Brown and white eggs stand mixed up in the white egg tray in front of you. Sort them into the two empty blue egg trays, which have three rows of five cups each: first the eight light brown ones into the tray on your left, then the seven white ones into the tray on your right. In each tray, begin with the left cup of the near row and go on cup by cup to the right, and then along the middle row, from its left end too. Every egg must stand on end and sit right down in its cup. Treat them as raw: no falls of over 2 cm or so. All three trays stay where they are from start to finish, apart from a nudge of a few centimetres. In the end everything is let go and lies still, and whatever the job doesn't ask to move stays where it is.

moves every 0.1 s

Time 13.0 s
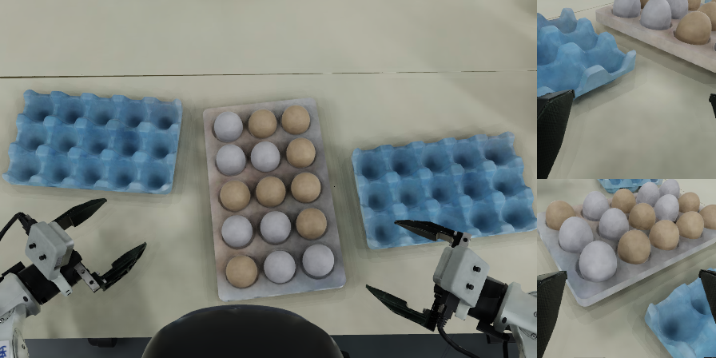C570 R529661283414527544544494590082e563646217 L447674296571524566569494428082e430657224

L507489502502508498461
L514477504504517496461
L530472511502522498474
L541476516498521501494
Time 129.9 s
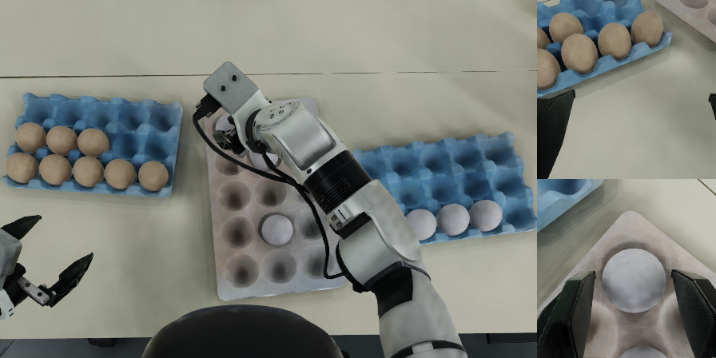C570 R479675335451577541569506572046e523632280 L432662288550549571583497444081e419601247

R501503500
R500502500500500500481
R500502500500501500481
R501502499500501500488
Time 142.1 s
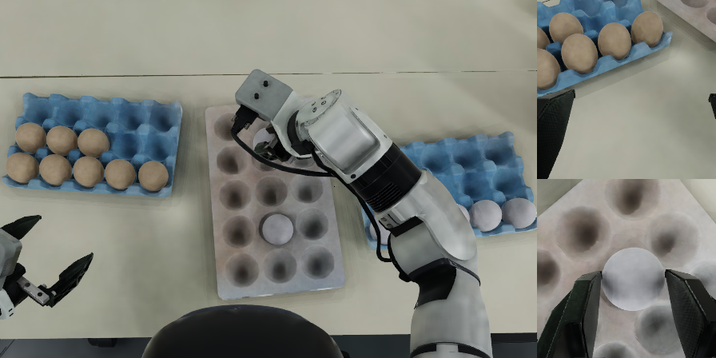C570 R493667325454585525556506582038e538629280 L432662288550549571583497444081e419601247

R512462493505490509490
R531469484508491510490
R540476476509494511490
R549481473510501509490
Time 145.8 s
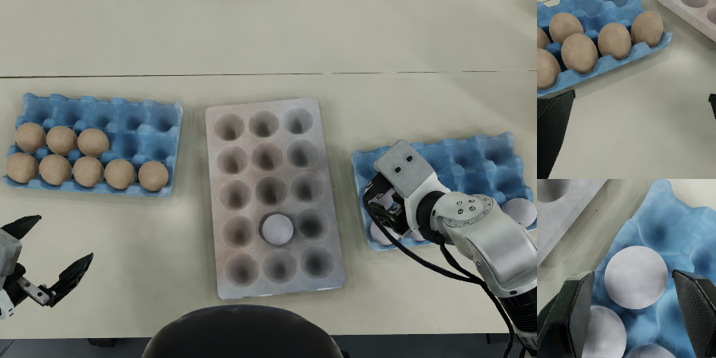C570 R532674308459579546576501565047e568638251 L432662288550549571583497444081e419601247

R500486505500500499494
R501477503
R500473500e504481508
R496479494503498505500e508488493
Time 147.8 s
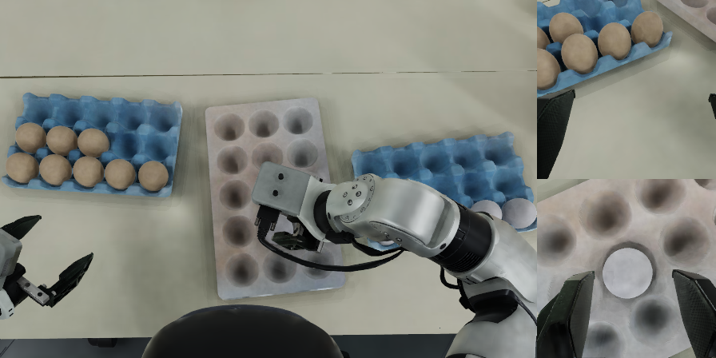C570 R497667296448584514534505594047e554633272 L432662288550549571583497444081e419601247

R497501497
R498499499
hold
hold
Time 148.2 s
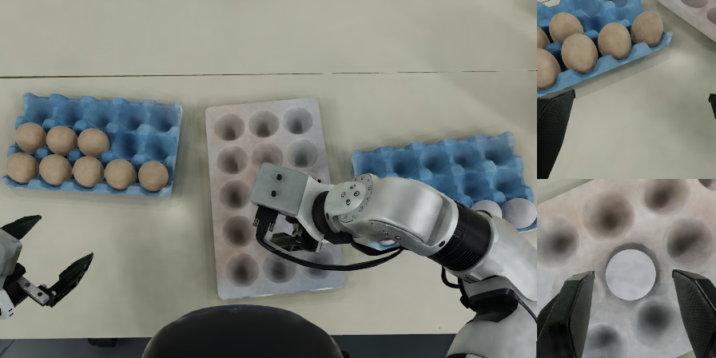C570 R497667296448584513533506594047e554632272 L432662288550549571583497444081e419601247

hold
hold
hold
R500505499
R501510498
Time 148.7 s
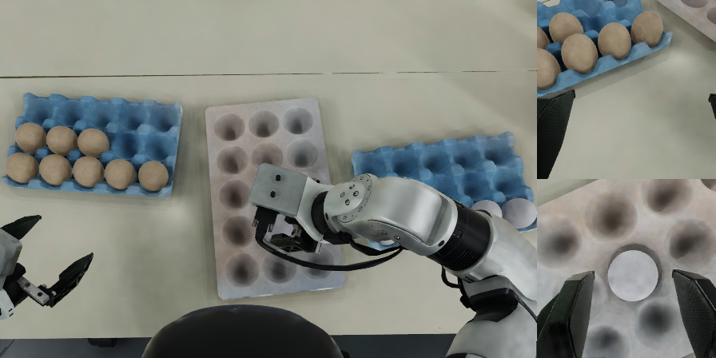C570 R497668295447584512532507594047e554633272 L432662288550549571583497444081e419601247

R501516498
R501519500
R500517502e505499497
R500514503e504496499
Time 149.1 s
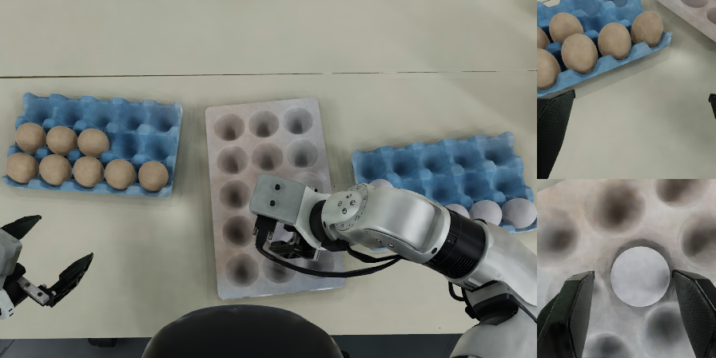C570 R496672294447584511532507594047e555634271 L432662288550549571583497444081e419601247

R500510502
R497506501
R499502501
hold
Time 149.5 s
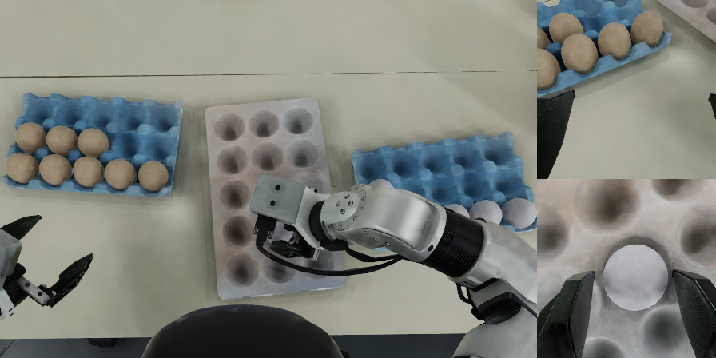C570 R497675295448584512533507594047e555633271 L432662288550549571583497444081e419601247

R499500501501500500479
R499500501501500500479
R499500500501500500488
R500500500500500500488
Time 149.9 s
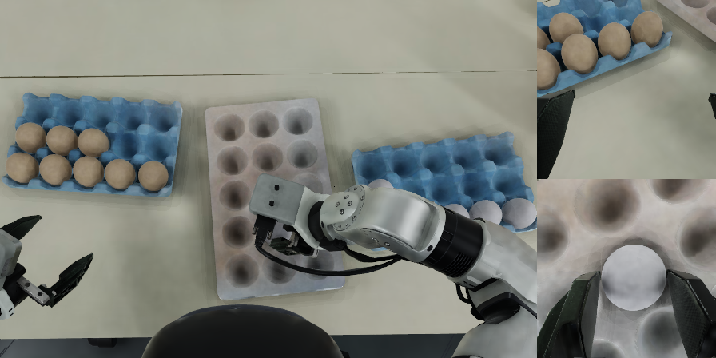C570 R496675295448584512533507594040e555633271 L432662288550549571583497444081e419601247

R500500500500500500488
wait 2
R499493504
R498486506
R497473506
R497465502e498474509
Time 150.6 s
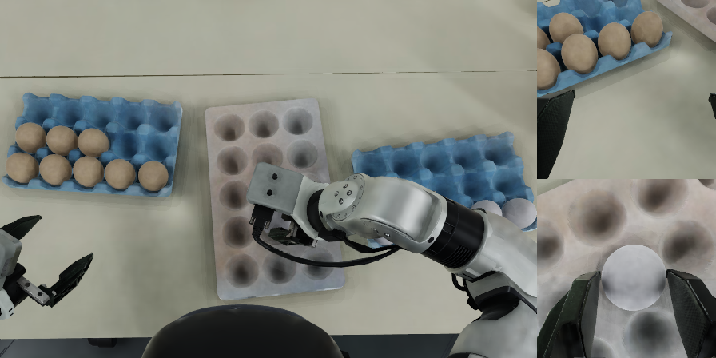C570 R496671298448585514533505594040e554631273 L432662288550549571583497444081e419601247

R506460501500502506490e513473497
R515460501501504512490
R532468503502509516490
R541473507503512517490
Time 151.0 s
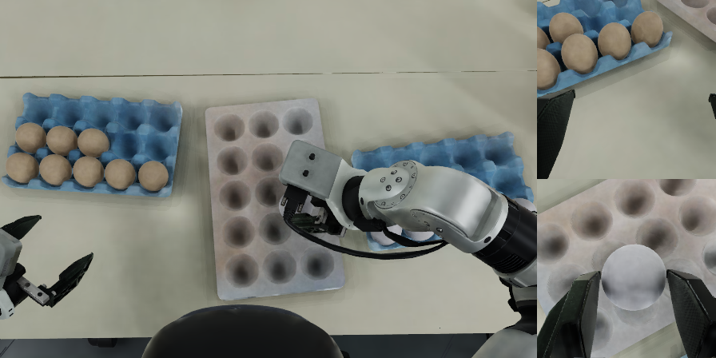C570 R502659299442579518538507592040e562623268 L432662288550549571583497444081e419601247

R550482512502516511490
R549486517502515506490
R551490520500516503490
R555494522499517501490
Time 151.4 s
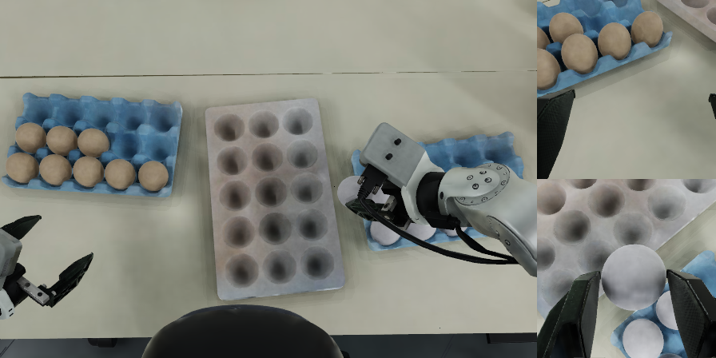C570 R523655303441575530557512581040e571618254 L432662288550549571583497444081e419601247

R556497520498517501490
R558501519497518500490
R546513514494514496490
R534524510491511493490
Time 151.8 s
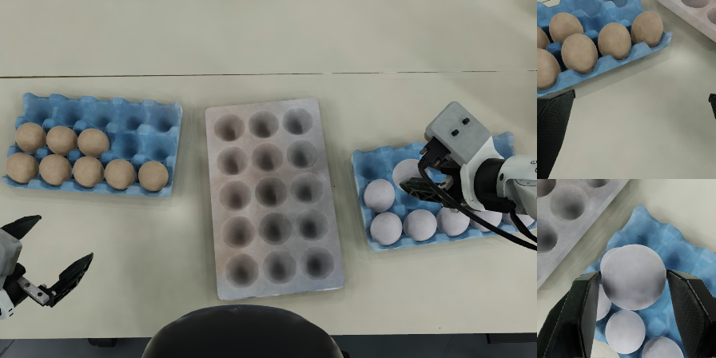C570 R539656309447576537570515570040e573616250 L432662288550549571583497444081e419601247

R520528505488506489490
R514526503486504487490
R510517501490502490490
R510511498494503494490
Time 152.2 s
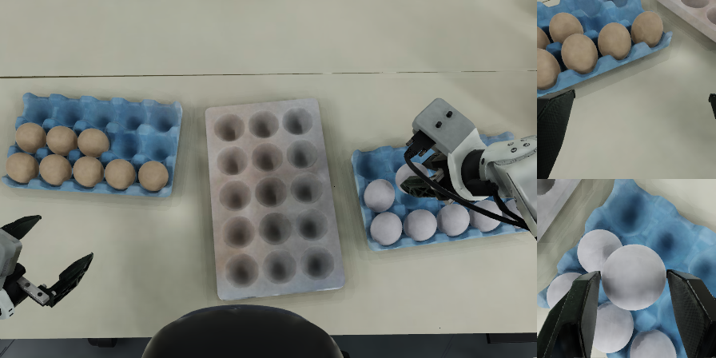C570 R541664311457586528573515566040e569619258 L432662288550549571583497444081e419601247

R509504497497502497490
R505501499
R505500500
R503499501
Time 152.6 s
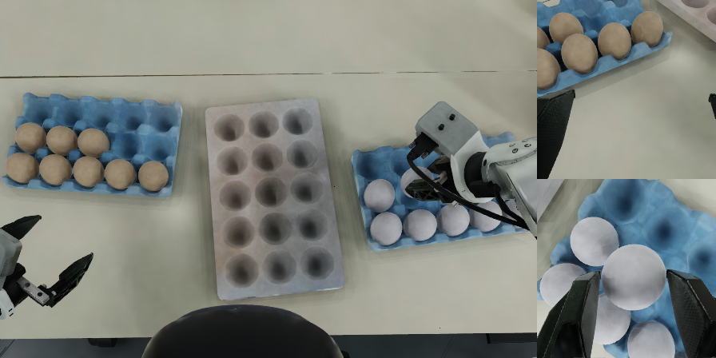C570 R543666310460588526575515565040e569619258 L432662288550549571583497444081e419601247

R502499501
hold
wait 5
R500505497
R500511494
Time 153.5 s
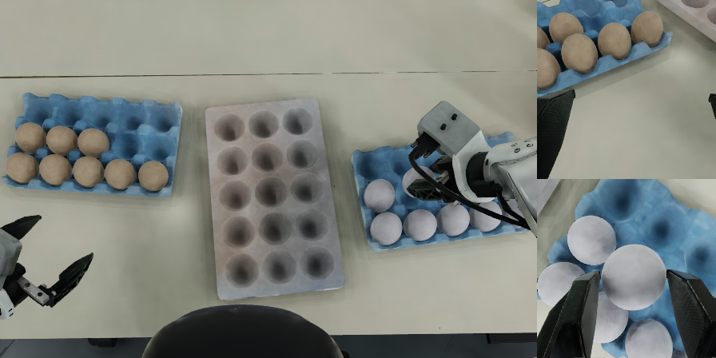C570 R544666310461588526575515564040e570619258 L432662288550549571583497444081e419601247

R500518495
R497520498
R497518501
R498515502
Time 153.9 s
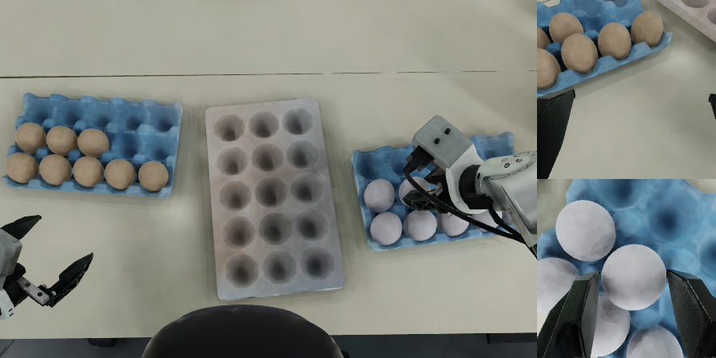C570 R544672309460588526575515565040e570622257 L432662288550549571583497444081e419601247

R499510502
R500507501
R500504500500500500514
R500503499
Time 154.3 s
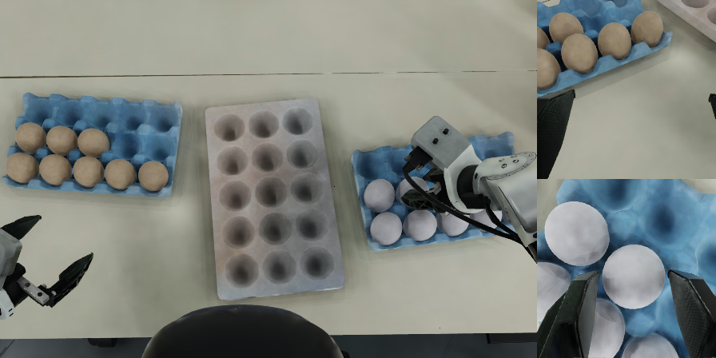C570 R544674310460588527575515564046e570623257 L432662288550549571583497444081e419601247

R499503499
R500503498499501500492
R500497500499501500491
R499491501499500501494
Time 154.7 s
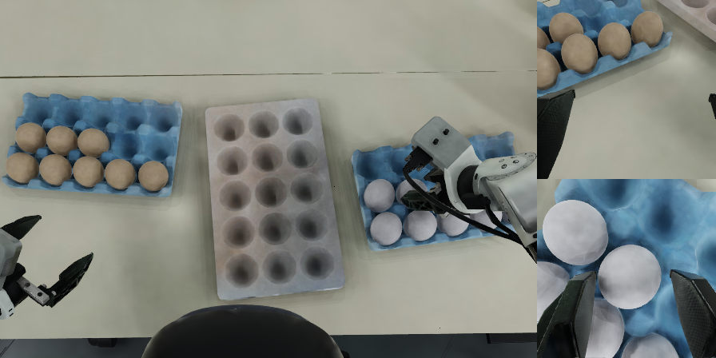C570 R544674310460588527575515564044e570623257 L432662288550549571583497444081e419601247

R500483502
R501478501
R501478495503490503500
R499479489507480507500
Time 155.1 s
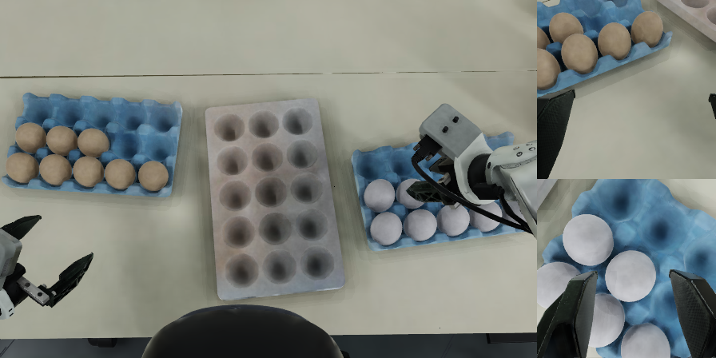C570 R544666310456586526571515568043e570619256 L432662288550549571583497444081e419601247

R498482481513474512539
R495484475515475517539
R492486474517484518526
R488485477518492519506
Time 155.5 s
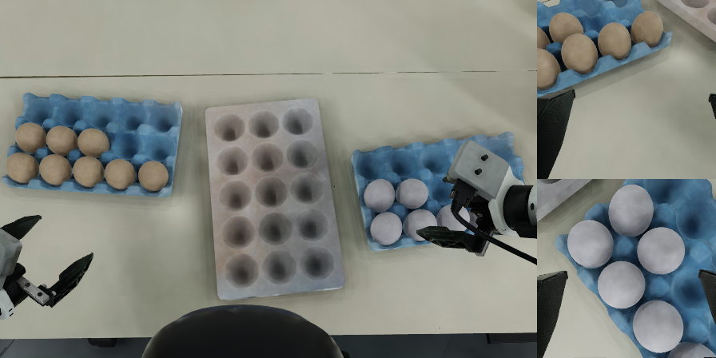C570 R547665299439575525552515584081e574614245 L432662288550549571583497444081e419601247

R489485479517499517500
R489485481517501518500
R491486482517503517500
R494489480516505517500
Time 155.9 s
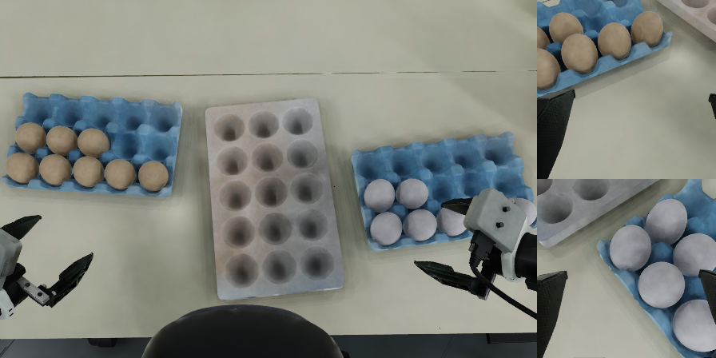C570 R544662289427558537551509586081e573606238 L432662288550549571583497444081e419601247

R498491478513515513500
R500494476511524511500
R501496481506531506500
R502497487503533502500
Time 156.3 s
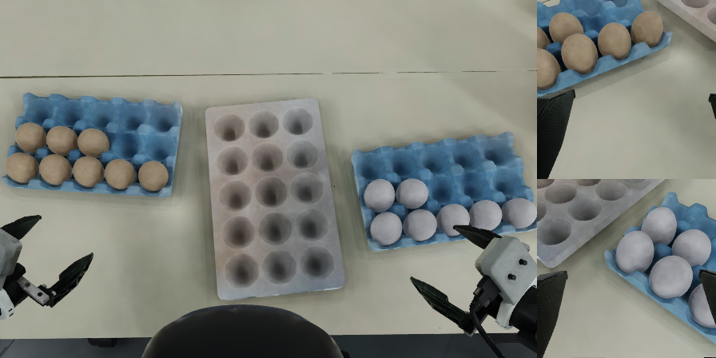C570 R544660284436545563571503570081e571601239 L432662288550549571583497444081e419601247

R502500490499522500500
R502503492497511501500
R503505494497505500500
R504505494496503500500
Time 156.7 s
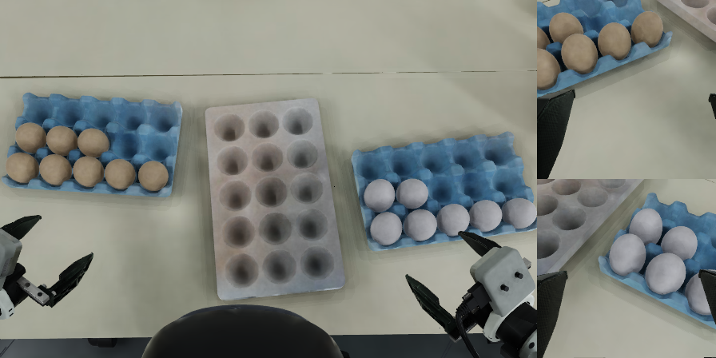C570 R544659283445544571580503560081e570599240 L432662288550549571583497444081e419601247

R504506494496502500500
R504506494497502500500
R503504496498502500500
R502503497e499500504
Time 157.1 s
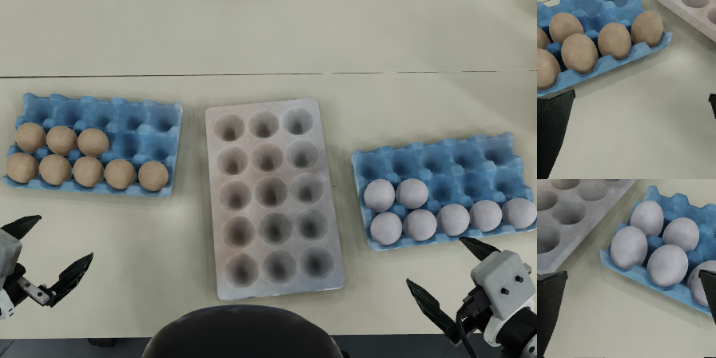C570 R544660282446546570580505559081e570599240 L432662288550549571583497444081e419601247

R501501499
R499498502
R499496505
hold
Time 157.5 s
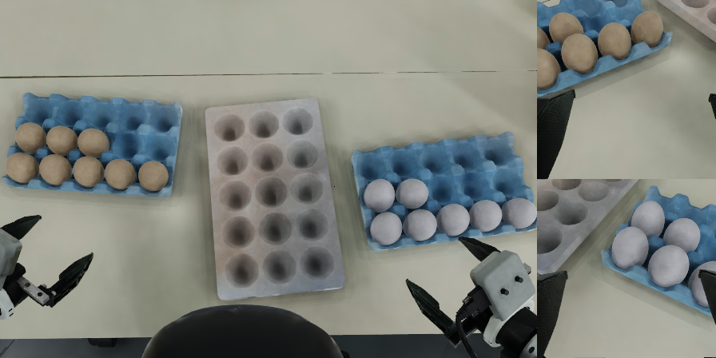C570 R544660282445546570580505560081e570599241 L432662288550549571583497444081e419601247

R501502498
hold
hold
hold
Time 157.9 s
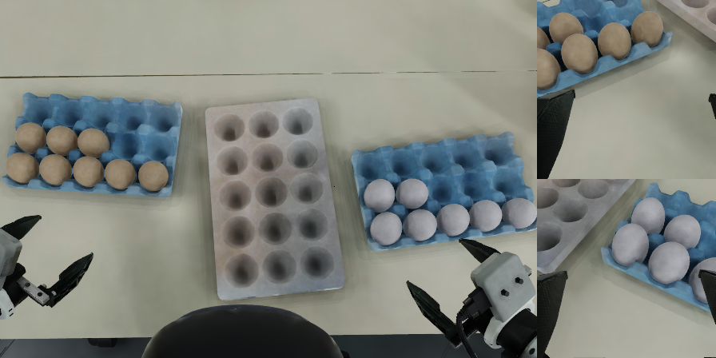C570 R544661281445546570580505559081e570600241 L432662288550549571583497444081e419601247

hold
hold
hold
hold
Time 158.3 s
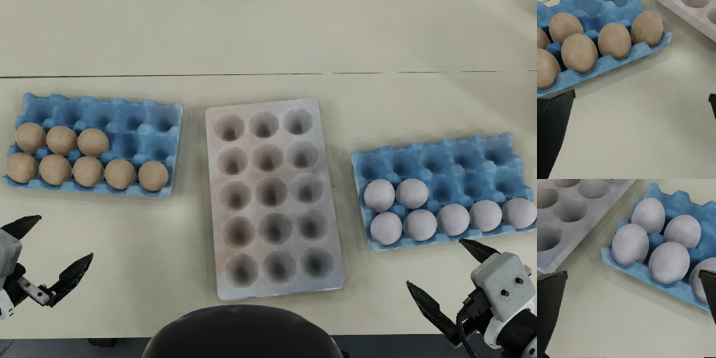C570 R544661281445546570580505559081e570600241 L432662288550549571583497444081e419601247

hold
hold
hold
hold
